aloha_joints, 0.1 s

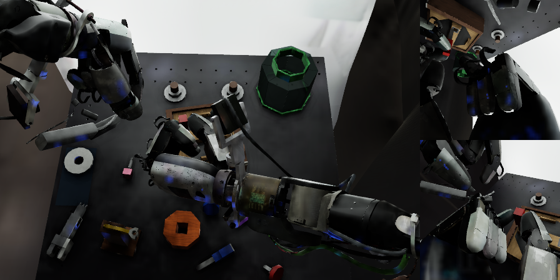R joints -31 -79 63 -40 21 -131, 498 19 115, 73 7 -68, 16 -98 7, 10, tips 41 88 64, 42 51 69, 23 74 2, 36 73 -13, 47 71 -29. L joints -4 -74 90 5 53 25, 500 87 173, -35 -71 -61, 84 6 -54, 23, tips 34 -96 76, 32 -45 78, 25 -73 17, 41 -70 5, 56 -67 -8. Camera 165 -14 701, 46 -1 -89, -2 -100 0
[-0.068, -1.293, 1.575, 0.087, 0.919, 0.443, 0.24, 0.034, -0.096, 0.076, 0.032, -0.045, 0.078, 0.025, -0.073, 0.017, 0.041, -0.070, 0.005, 0.056, -0.067, -0.008, -0.548, -1.382, 1.105, -0.703, 0.358, -2.278, 0.11, 0.041, 0.088, 0.064, 0.042, 0.051, 0.069, 0.023, 0.074, 0.002, 0.036, 0.073, -0.013, 0.047, 0.071, -0.029]

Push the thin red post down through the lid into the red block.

[-0.068, -1.292, 1.575, 0.087, 0.919, 0.443, 0.28, 0.034, -0.096, 0.076, 0.032, -0.045, 0.078, 0.025, -0.073, 0.017, 0.041, -0.070, 0.005, 0.056, -0.067, -0.008, -0.544, -1.387, 1.099, -0.641, 0.343, -2.337, 0.00, 0.041, 0.089, 0.064, 0.042, 0.051, 0.069, 0.023, 0.074, 0.002, 0.036, 0.073, -0.013, 0.047, 0.071, -0.029]
